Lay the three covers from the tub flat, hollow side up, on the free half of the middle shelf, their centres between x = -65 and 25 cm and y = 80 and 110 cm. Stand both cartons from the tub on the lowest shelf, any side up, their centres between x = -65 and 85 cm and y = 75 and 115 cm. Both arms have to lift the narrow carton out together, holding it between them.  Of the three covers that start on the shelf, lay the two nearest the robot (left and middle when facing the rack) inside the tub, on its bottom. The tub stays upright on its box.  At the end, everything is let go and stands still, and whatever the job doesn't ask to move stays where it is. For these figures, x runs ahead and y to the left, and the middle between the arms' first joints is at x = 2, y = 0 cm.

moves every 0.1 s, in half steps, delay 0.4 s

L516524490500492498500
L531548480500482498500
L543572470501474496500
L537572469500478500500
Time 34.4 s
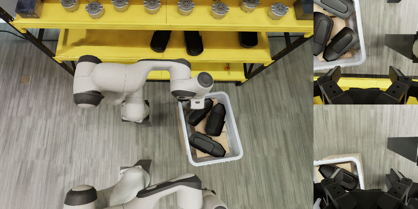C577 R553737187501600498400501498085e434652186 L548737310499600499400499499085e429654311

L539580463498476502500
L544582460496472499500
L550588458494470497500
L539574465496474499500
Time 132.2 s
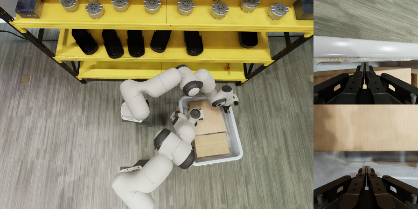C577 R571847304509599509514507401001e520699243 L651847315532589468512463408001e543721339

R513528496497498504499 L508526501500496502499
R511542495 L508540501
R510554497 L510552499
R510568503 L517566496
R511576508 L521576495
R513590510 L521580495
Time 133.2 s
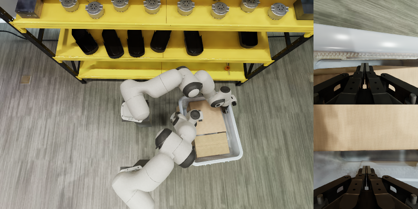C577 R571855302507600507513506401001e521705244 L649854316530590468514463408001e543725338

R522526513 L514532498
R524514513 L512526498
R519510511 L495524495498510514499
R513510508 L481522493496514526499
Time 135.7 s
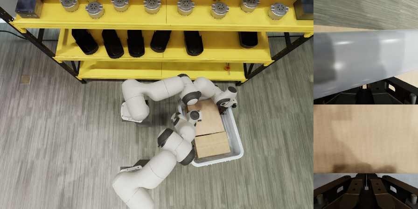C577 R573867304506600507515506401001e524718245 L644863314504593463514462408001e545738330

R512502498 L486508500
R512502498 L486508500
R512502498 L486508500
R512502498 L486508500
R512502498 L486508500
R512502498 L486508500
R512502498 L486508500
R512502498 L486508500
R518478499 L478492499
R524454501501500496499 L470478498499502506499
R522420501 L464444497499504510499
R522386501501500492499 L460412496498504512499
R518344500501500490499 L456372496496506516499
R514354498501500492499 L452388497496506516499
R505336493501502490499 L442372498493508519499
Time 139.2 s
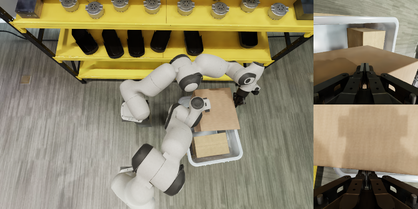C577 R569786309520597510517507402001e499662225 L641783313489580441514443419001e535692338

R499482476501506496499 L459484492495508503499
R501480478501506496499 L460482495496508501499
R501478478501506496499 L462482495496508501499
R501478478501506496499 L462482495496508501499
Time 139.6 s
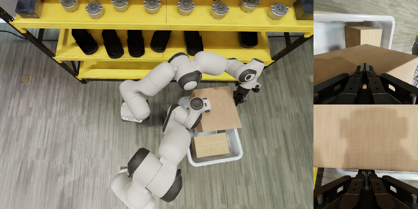C577 R568782307521597510518507402001e496659222 L639780314488579439514441421001e534691339

R501478478501506496499 L462482495498508502499
R501478478501506496499 L462482497498508502499
R501478478501506496499 L462482497498508502499
R501478478501506496499 L462482497498508502499
R501478478501506496499 L462482497498508502499
R501478478501506496499 L462482497498508502499
R500500500500500500499 L500500500500500500499
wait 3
R500496498 L498492500
R498494498 L496488499
R498496498 L496488499
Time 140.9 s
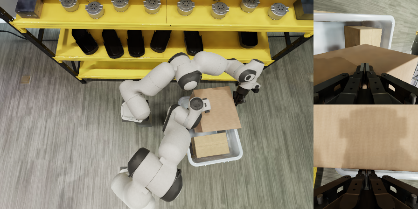C577 R568782307521597510518506402001e496659222 L639781314488578439515441421001e534691339

R499496496 L496490501
R497496495 L494494503
R496496497 L493496507
R494498497 L493496509
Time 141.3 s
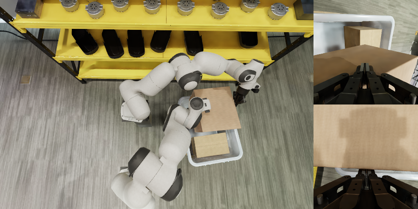C577 R568783307521597510518506402001e497659223 L640782314488578439515440421001e534692339

R494498497 L491498507
R494498497 L492500503
R494498497 L492500499
R494498497 L492502497
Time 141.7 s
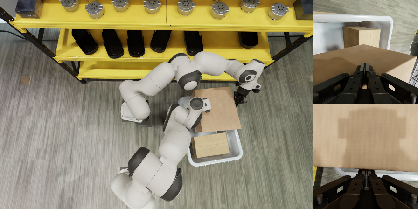C577 R568782307521597510518506402001e497659223 L640781313489578438514440421001e534692339

R496498497 L494502497
R497498495 L496502499
R499496496 L496502501
R499496496
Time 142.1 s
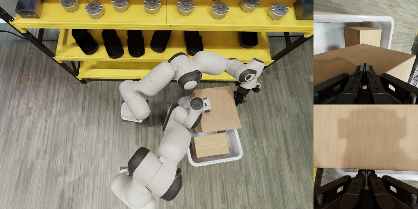C577 R568782307521597510518506402001e496659223 L640780314489578439514441421001e534691340

R501496496
R501496496
R500496498
R502496498
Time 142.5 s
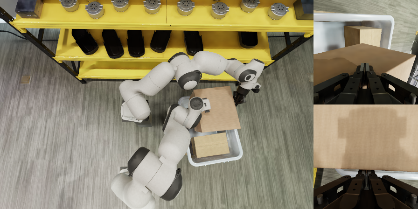C577 R567783307520597510518506402001e496659223 L639780314488578439514441421001e534691340

hold
hold
hold
hold
R508488489500502498499 L474488496498504500499
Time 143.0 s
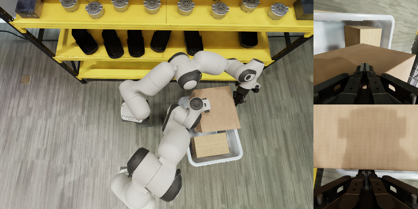C577 R567782307521597510518506402001e496659222 L639780314488578439515441421001e534690340

R515472478503506496499 L448474493498510502499
R504438474503496494499 L428442506490500501499
R496406471503488490499 L413416518482492501499
R492396473504478488499 L399416530478482501499
R487398474504472488499 L388426537476476501499
R489412474506470489499 L386446535476474499499
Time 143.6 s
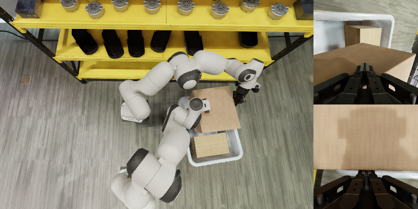C577 R566781306520597510518506402001e495658221 L638779314488579439514441421001e532688340

R493432475505468491499 L381464528478474499499
R497444479507466491499 L380474520480472499499
R504454486508468489499 L385478510482474500499
R505460495510468489499 L386482506482472498499
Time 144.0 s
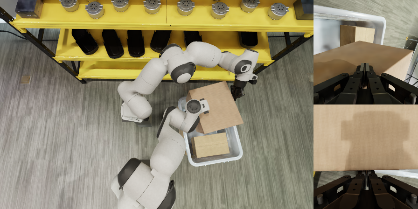C577 R561770302522597513529506405001e488652212 L630766321497574433522435427001e521676343

R502464500512466488499 L386484506482470496499
R505468511514468488499 L395488500484474496499
R504470515514468488499 L395492502487472494499
R503470521516466488499 L395492500487472494499
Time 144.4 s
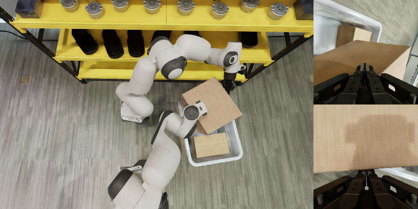C577 R555764296520597516546505411001e482648204 L618762331511569429533430437001e508665344

R507470525516468488499 L404494497487474492499
R506470531516468486499 L401494498489474492499
R505468535518466486499 L401494500489472492499
R504468541518466486499 L403494499491472491499
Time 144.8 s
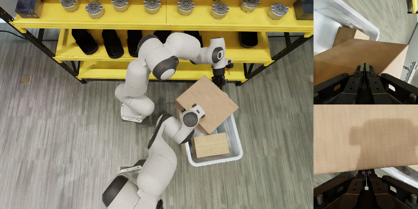C577 R551763291517597520561505421001e478647199 L606761338526565428542426448001e497657339

R502468547518468488499 L403492499491472491499
R499468552518468488499 L405492499493474491499
R494470560518468488499 L409492498493474489499
R491472565518468488499 L414490496493476489499
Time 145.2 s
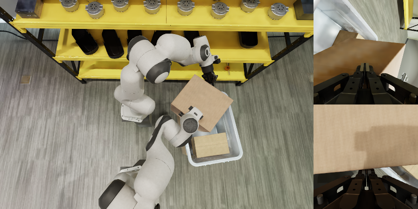C577 R548764289513596525575507434001e476646196 L593761345540562432549423459001e489651333

R486474571516468488499 L418490497492476487499
R484474574516468490499 L420488495492476487499
R481476578515468492499 L424486496492478487499
R478478584515468492499 L428486496492478487499
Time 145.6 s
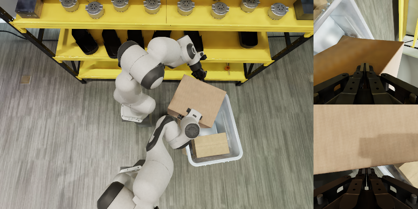C577 R546764288509595530586508449001e475646195 L578762352552560440554422469001e482647325

R476482586513470494499 L432484499494480485499
R475484593513470496499 L435484501494480485499
R472488599511470495499 L437484505494480485499
R470492603510468497499 L440482508494480485499
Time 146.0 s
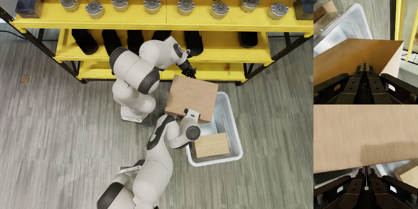C577 R544764289505594534593508465002e475646195 L564764359563559449558421480001e476646318

R467500608508468501499 L442484512496480485499
R464508612508468503499 L443484514498480486499
R464514616506468503499 L445484519498482486499
R469514605505478505499 L469482506498490486499e476500487
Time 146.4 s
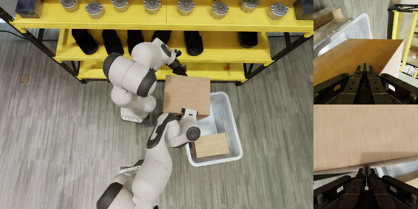C577 R542763292502592539598506480002e475646195 L550765364570557458559420490001e472645313

R465516608503478505499 L469484508498492488499e477500493
R458518611503476505499 L464488513499492490499
R449518618505470507499 L453492520499490492499
R451516608505478507499 L468490510501496492499
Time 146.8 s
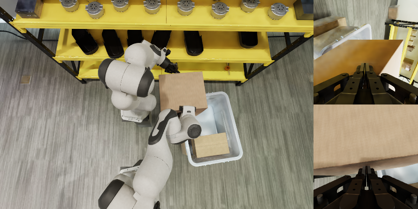C577 R540762298498591541600505495002e477646198 L537767371577555468558419500001e469645311

R450518612505476507499 L460494513501494494499
R448520616505474507499 L453498516501492494499
R442522625505470509499 L442502524499490494499
R446520614505476509499 L460500515501494494499
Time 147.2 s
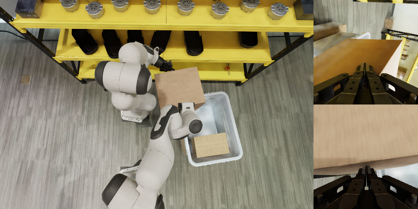C577 R539764304494591542600504507002e479647203 L529767376581553476556418508001e466645311

R445524618505476509499 L457506518499494492499
R441528619505474509499 L455512520499492492499
R436532626505470509499 L444520525497490492499
R440526615505476511499 L459518517499496492499
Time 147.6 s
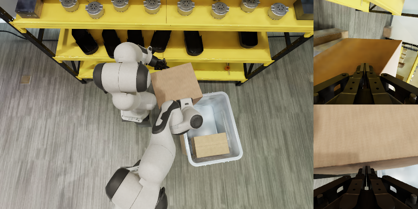C577 R537765310489590542598504518002e482649207 L519768381583553484555418514001e465645311

R439534617505474511499 L457528518499494492499
R437540620504470513499 L455534520499492490499
R434546630504466513499 L448542527497490490499
R435538618504474513499 L465536521497494490499
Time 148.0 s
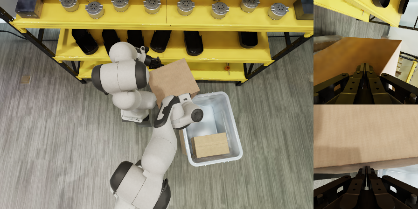C577 R535768318484590541595503530002e485651213 L509769386585552494552417519001e464645312

R442556613504476513499 L473552518500494486499
R445572605502474512499 L482568514502494484499
R445586603502470512499 L482584514505490480499
R443570593502476514499 L492570511502494484499
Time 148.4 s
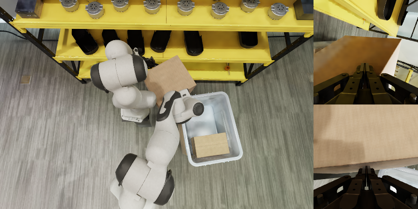C577 R534772325479590539591503542002e488655220 L499773389586551502549416525001e462645317

R444578583502482514499 L501582508504498484499
R445582575500484512499 L511590508506502483499
R444592569500484512499 L515602506509502481499
R442576567500488512499 L514592504506502485499
